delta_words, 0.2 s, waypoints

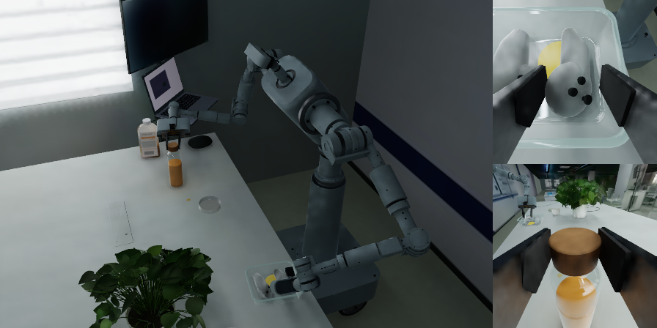R -339 1153 1834, 10 18 -98, -100 1 -10, 47. L 144 1320 1157, -15 73 66, 98 0 22, 58. Base. Head 0 60. Camera 1373, 0 56 83, 100 0 0

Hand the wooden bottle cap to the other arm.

R left 1 up 12 tipaway 0 close 45 L up 20 away 1 tipaway 0 open 29 B500500500 E500499
